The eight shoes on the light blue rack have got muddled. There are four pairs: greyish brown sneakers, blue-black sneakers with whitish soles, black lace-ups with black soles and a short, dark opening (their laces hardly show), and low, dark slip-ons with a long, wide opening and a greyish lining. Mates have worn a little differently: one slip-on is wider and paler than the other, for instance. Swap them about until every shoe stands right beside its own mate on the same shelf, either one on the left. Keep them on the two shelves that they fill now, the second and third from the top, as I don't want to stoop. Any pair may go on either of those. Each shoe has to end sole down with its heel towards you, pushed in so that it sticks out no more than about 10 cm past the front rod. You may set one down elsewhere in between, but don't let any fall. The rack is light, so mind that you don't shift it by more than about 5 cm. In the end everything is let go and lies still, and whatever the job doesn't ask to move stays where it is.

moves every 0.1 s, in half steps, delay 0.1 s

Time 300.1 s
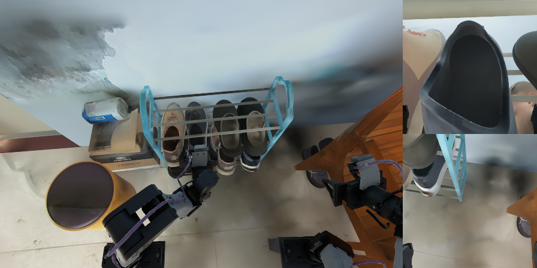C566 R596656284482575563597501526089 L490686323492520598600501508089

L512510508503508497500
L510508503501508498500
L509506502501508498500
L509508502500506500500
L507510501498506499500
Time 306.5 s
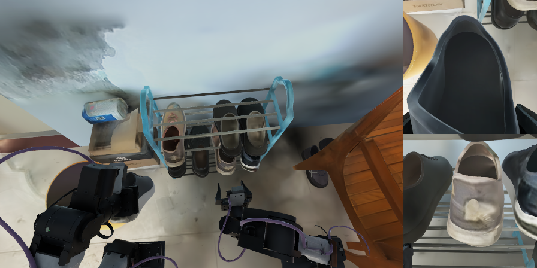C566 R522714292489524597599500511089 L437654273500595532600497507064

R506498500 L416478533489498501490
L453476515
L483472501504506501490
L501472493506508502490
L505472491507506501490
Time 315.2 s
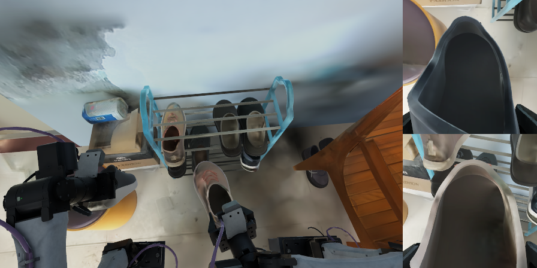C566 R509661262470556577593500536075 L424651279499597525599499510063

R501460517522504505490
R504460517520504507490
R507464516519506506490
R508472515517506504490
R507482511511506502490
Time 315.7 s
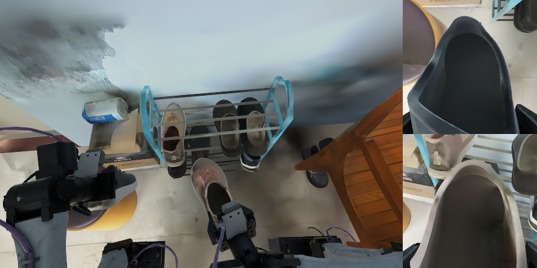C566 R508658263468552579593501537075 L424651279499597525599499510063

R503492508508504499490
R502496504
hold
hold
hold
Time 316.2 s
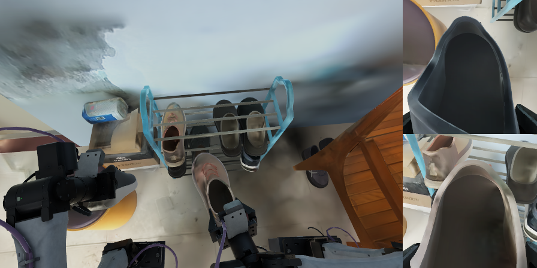C566 R509656265469548582593499536075 L424651279499597525599499510063

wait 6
R489518522508504497490
R478532544518508492490
R466544561521510494490
R463544571523512498490
R462530565522510505490
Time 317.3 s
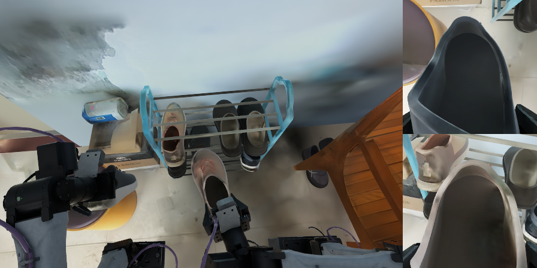C566 R506662270474544586594493533075 L424651279499597525599499510063

R461520561522510511490
R465518557521508513490
R470520556518508513490
R476522556518506513490
R476522556518506513490
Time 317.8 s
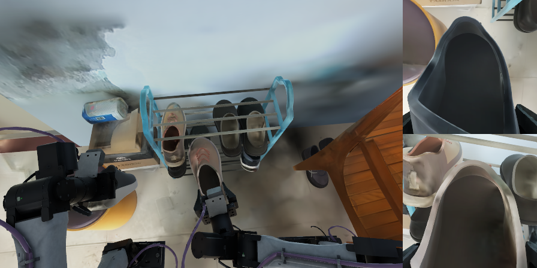C566 R501671281479534591596490526075 L424651279499597525599499510063

R474522554518504513490
R472520555517504514490
R472518557515502516490
R472518560515502516490
R470518566515500516490
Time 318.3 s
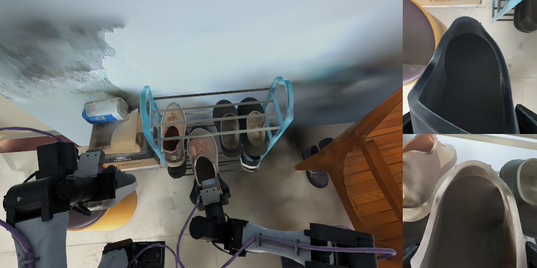C566 R498679291482526595597488521075 L424651279499597525599499510063

R466520571516498519490
R464508579513494522490
R460500587512490523490
R460494590507488519490
R461490588504484517490
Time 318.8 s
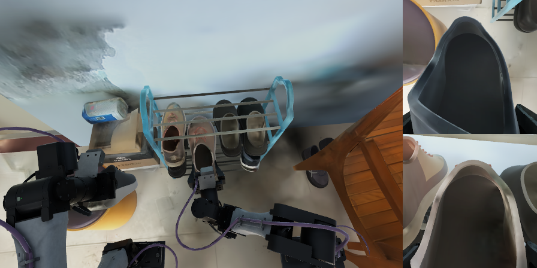C566 R496684306488516598599493514075 L424651279499597525599499510063

R459488581501482511490
R460490577502482510490
R461492570499482510490
R462492562498482511490
R465494549492482509490
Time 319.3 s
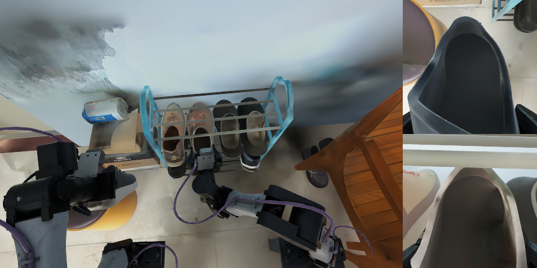C566 R495683321489515598599497512075 L424651279499597525599499510063

R468496541489484507490
R469500526486484504490
R473502519487484502490
R475504510490484502490
R478504507492484503490
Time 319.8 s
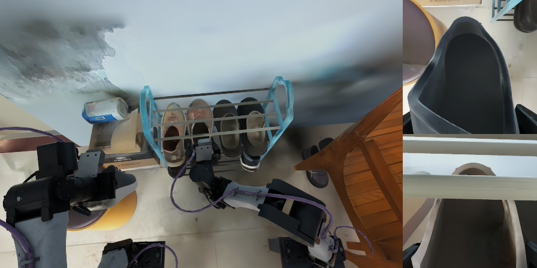C566 R494683327490519598599497511075 L424651279499597525599499510063

R478504505492482503516
R478504505492482503516
R478504505493482502514
R478500505495482503500
R477498502495484503500
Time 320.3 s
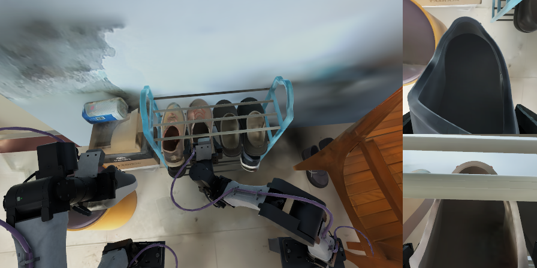C566 R494684328489520597599497512089 L424651279499597525599499510063

R477498499496486505500
R481496497496490505500
R487496497497492503500
R489494498499494504500
R491496498
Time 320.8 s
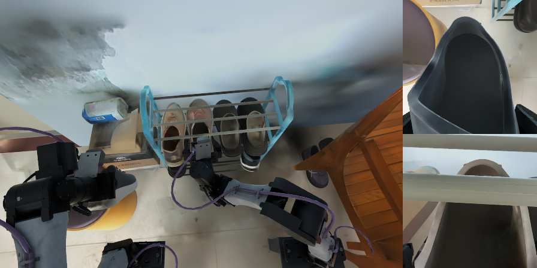C566 R492684328485522596599498516089 L424651279499597525599499510063

R493496499
R496498499
R497498500
hold
hold
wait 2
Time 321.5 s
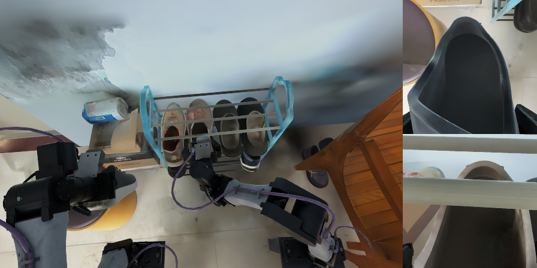C566 R491684328483522596598499518089 L424651279499597525599499510063

hold
hold
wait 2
R507490480500504503500 L527510478506490502490
R513478461500508506500 L552520458513480503490
R520476425495508506500 L578528449521478503490
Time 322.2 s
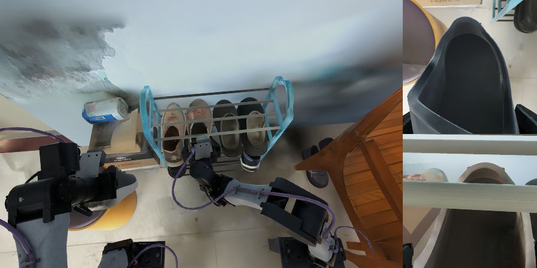C566 R491683328482522596598501518089 L426652278498596526600500510063

R526482390492508503500 L582528454527476502490
R563496375483504496500 L576528476531476500490
R600508377478504489500 L569528493533474499490
R643510398473504482500 L568526500537472497490
R659504415474502481500 L571524503539470494490
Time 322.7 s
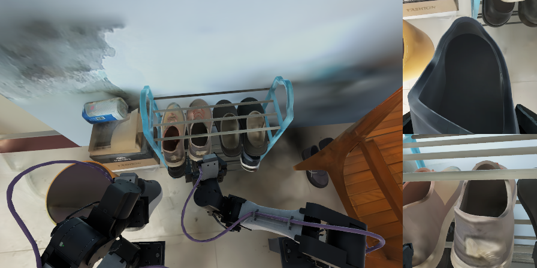C566 R496673306475526593597511523089 L448658267501592539600498502063

R668506428471498478500 L586528498544476495490
R668514433468494473500 L599534495548478494490
R666522439462490467500 L618544491551484496490
R670532443459486462500 L630548490555488494490
R674544441455480454500 L637550491560494491490
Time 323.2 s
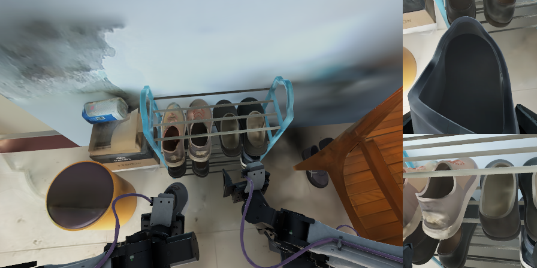C566 R525661293470536588595517525089 L472668259503585553600500495063

R674554438451474447500 L638552492562500490490
R666558439452470443500 L639550495563504488490
R656556441452468443500 L642548498564508489490
R629542445457468452500 L641540510563514491490
R604534450462468462500 L635534521561518494490
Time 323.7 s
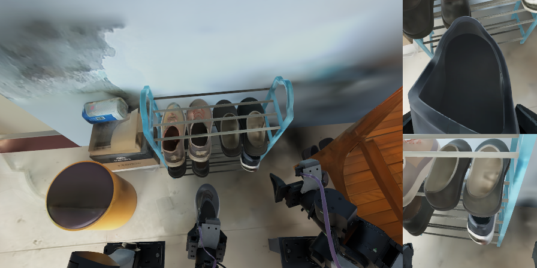C566 R561656289473553580596510526089 L501687251505570572599504489063

R579532454468464470500 L593524548553512487490
R568522461474464475500 L559518566546508484490
R566512469479468482500 L523496562537504487490
R566506478479470485500 L504482551534500495490
R568514482474484493500 L494476532531500503490
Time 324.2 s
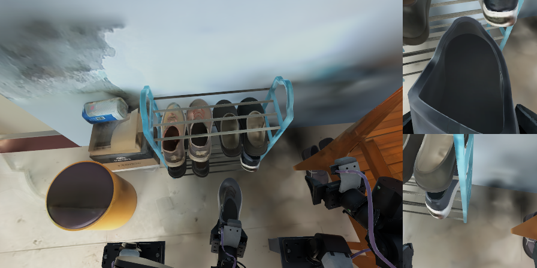C566 R585654286484565574597498523089 L518697255516559579599495484063

R565520482469494502500 L486476525529500506490
R528524479476490506500 L479478524528500511490
R500522479481488507500 L479478524528498511490
R479522479486484507500 L479480521526498509490
R479518482489488507500 L483480520523498507490
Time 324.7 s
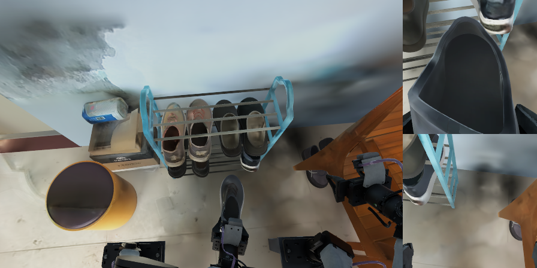C566 R598654286487573567598498521089 L519697256517555582598495483063

R483516486489492507500 L486482517519498506490
R486516485489494507500 L492482512513498503490
R489514488490496505500 L496486507510500501490
R492508491495498503500 L500492503
R495506496 L502496501
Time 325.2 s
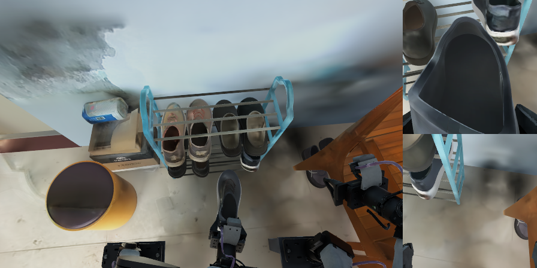C566 R596655284483574565597500525089 L517695258515548586599499483063

R498504499
hold
hold
hold
L509512526513498503490
L517522551528496508490
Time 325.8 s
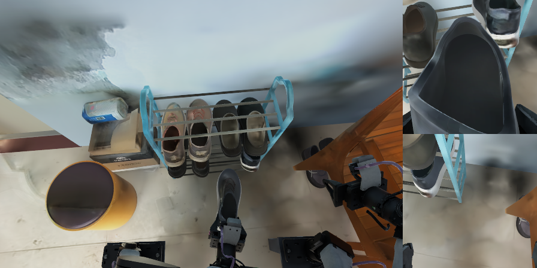C566 R596656284482575564597501525089 L517694259515547587599500483063

L522540564534492506490
L522548564537492503490
L525542548531494498490
L528532538528496492490
L528522535522498490490
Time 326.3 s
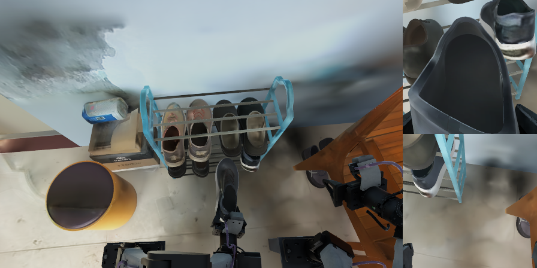C566 R596656284482575564597501525089 L519705269509532594599510487063

L525516535519498490490
L520512535516496490490
L520510535513496490490
L518510537511498491490
L517510541509498492490
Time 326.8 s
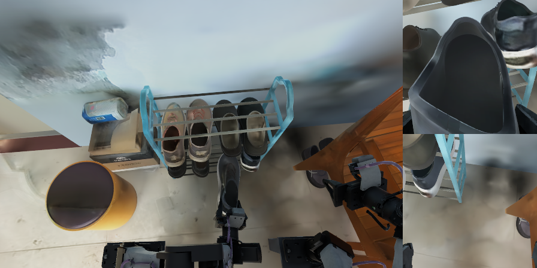C566 R596656284482575564597501525089 L521711275508522597599511489063

L518510544508498491490
L521510547508498491490
L522510548508500488490
L525512548508500488490
L532510561507502482490
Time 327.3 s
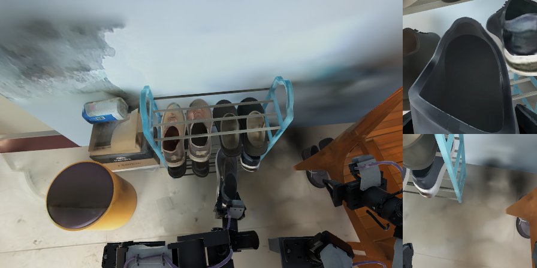C566 R596656284482575564597501525089 L521716283504517598599515493063

L541506575505502475490
L547500590505504470490
L550496598502506467490
L551496594501512472490
L551496588501516474490
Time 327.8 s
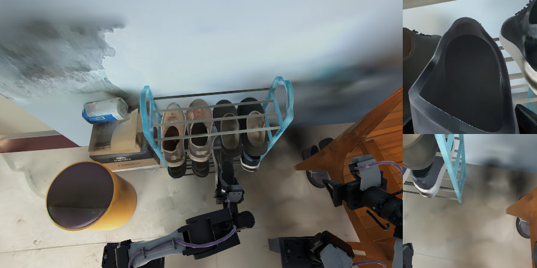C566 R596656284482575564597501525089 L520719299495513599599512503063

L550494580500520479490
L548492576500522479490
L546488569501522480490
L545486565503522479490
L543488558503522479490
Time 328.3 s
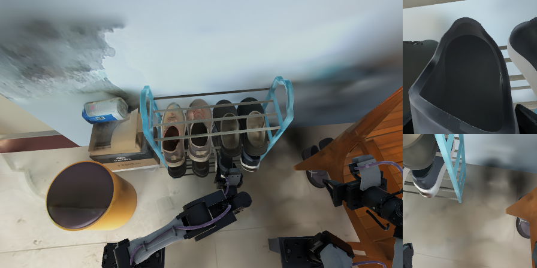C566 R596656284482575564597501525089 L520721315492514599599509506063

L542490552503522479490
L544494543503522479490
L542500536503522479490
L542504528501522480490
L540508521500522484490
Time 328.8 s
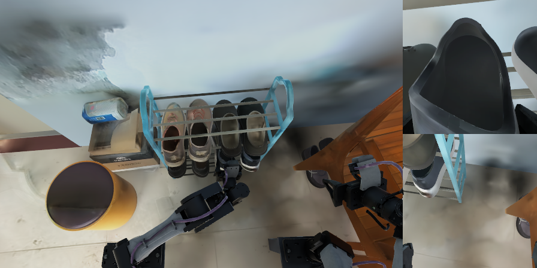C566 R596656284482575564597501525089 L520721322492513599599507508063

L540508518500522484490
L538508517499522486490
L538508514499524486528
L538508514498524487528
L538508514498524487523
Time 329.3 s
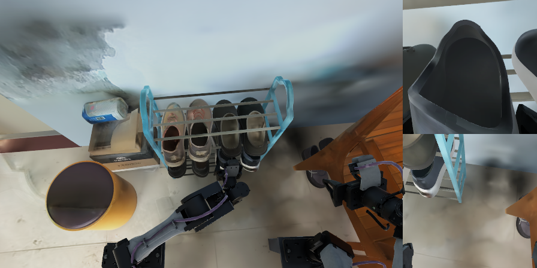C566 R596656284482575564597501525089 L520721323491513599599505509077

L540510508498524490500
L539512504498524490500
L533512502497522495500
L526508501497518495500
L523506501497516497500
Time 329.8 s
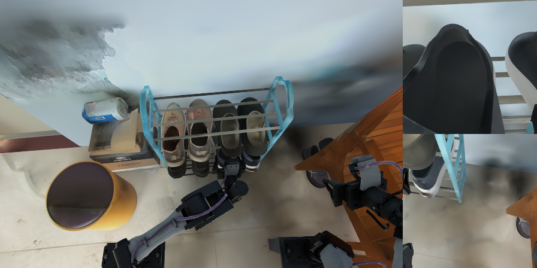C566 R596656284482575564597501525089 L522721324494512599600501505089

L524506500497514497500
L523506498497514497500
L520506498497512497500
L518504497497510500500
L514504496497508500500
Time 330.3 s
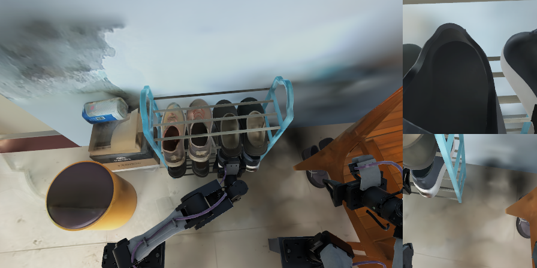C566 R596656284482575564597501525089 L523722325498513599600500502090

L508502497
L507502498
L505502497
L505502497
L505502497
L504502498
L504502498
L504502498
L504502498
L504500498
L504500498
L504500498
L504500498
L504498498
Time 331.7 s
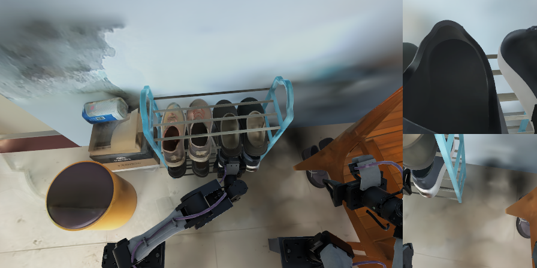C566 R596656284482575564597501525089 L523722325500514599600500500090

L503488479500498494500
L500476460501494490500
L503468423499492486500
L501456401500486484500
L480430385503484484500
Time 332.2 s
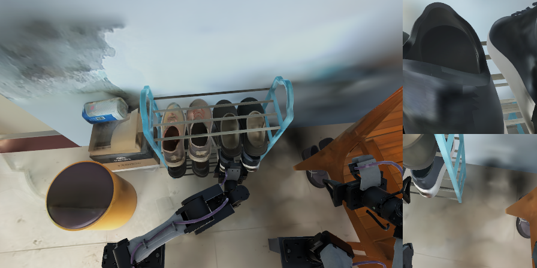C566 R596656284482575564597501525089 L527724316507520598600499493090

L454410384505478485500
L418390393509474487500
L405378402512472486500
L395374410513472488500
L393374416516474490500
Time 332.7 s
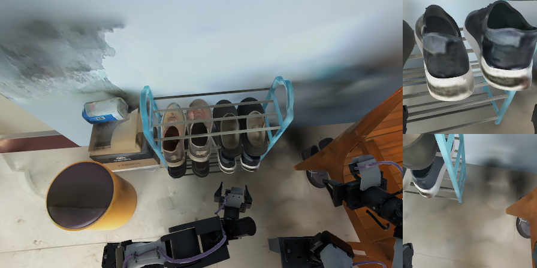C566 R596656284482575564597501525089 L526711288520528594598490482090

L395382431518474494500
L395392444518476500500
L398404460521476503500
L398408465523478507500
L402412473528480508500
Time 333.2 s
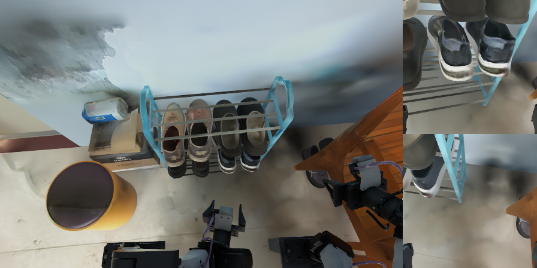C566 R596656284482575564597501525089 L515694269524534591596481481090

L408410479529482506500
L415402482530484505500
L424394485533486502500
L427382487534492506500
L424376490538498511500
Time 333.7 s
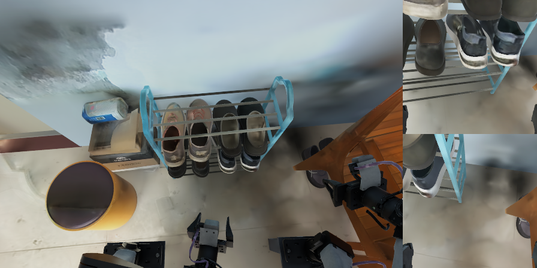C566 R596656284482575564597501525089 L503686258521539589597483485090

L425372501541506520500
L433374511543510526500
L457398519541510520500
L482420521538508514500
L502438520536508507500
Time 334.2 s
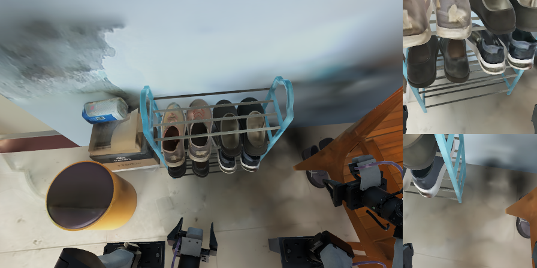C566 R596656284482575564597501525089 L490674255517538591598494484090

L513442516533510502500
L518444516533510499500
L521446515531512498500
L522448514532512496500
L521452513530510496500
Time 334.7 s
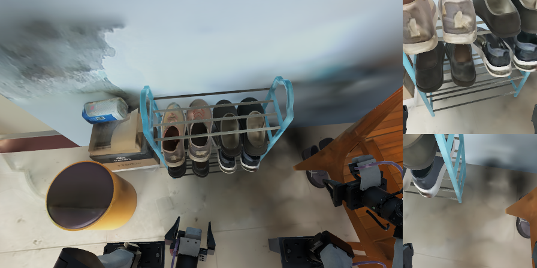C566 R596656284482575564597501525089 L488672255516536592599498483090

L518458510526510494500
L516464509522508495500
L512474508518506497500
L508480507514504496500
L506484505510504498500
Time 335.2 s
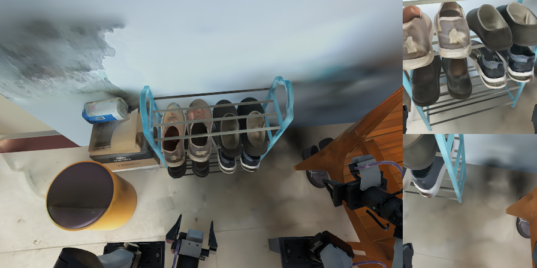C566 R596656284482575564597501525089 L490668256520528594598498480090

L503492503507502498500
L502496501
hold
hold
L498504499
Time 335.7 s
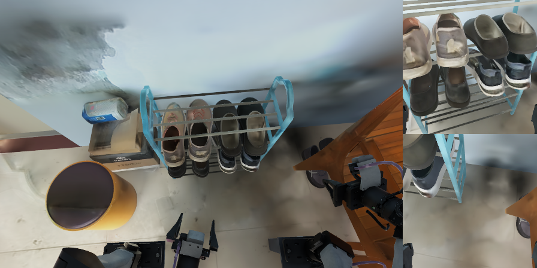C566 R596656284482575564597501525089 L491666257521524595598499478090

L498504499
L497504500
L498504499
hold
L500504500
